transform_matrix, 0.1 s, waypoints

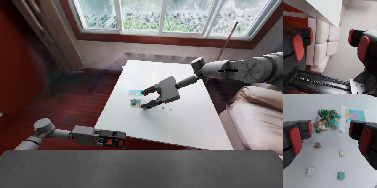R 634 -22 35, 11 75 -65, 99 -3 13, 106. L 328 116 4, -5 -99 -16, 3 -16 99, 106. Base. Camera 139 -1 665, 67 0 -75, 0 -100 0
right matrix: -0.082 0.991 0.108 0.634 0.658 -0.027 0.753 -0.022 0.749 0.133 -0.649 0.035; gripper: 0.106
left matrix: 0.998 0.035 -0.054 0.328 -0.048 -0.157 -0.986 0.116 -0.043 0.987 -0.155 0.004; gripper: 0.106
base: 0.000 0.000 0.000

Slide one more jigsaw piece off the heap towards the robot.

right matrix: -0.082 0.992 0.100 0.629 0.670 -0.020 0.742 -0.021 0.738 0.128 -0.663 0.033
left matrix: 0.998 0.040 -0.057 0.328 -0.050 -0.160 -0.986 0.116 -0.048 0.986 -0.158 0.004
base: 0.000 0.000 -0.001
